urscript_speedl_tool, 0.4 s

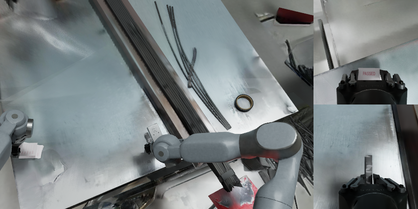R -22 1176 364, -18 92 35, 90 1 44, 18. L -592 1147 331, -39 92 -1, -3 0 100, 55. Camera 1197, 0 90 43, 100 0 0

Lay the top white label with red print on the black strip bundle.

speedl(in_tool([-0.003, 0.000, 0.008, 0.01, 0.00, -0.01]), a=5) # right
rq_move(181) # right
speedl(in_tool([0.000, 0.000, 0.000, 0.00, 0.00, 0.00]), a=5) # left
rq_move(131) # left
